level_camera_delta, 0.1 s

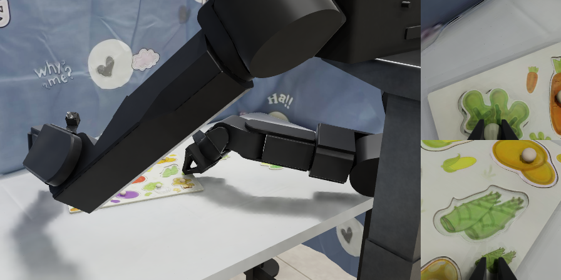R -56 492 1049, -58 73 38, 55 0 84, 8. L -318 488 1041, 4 71 71, 100 0 -5, 12. Camera 510, 0 37 93, 100 0 0

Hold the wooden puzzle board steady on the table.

R503506499499499498501 L497502497499500500492
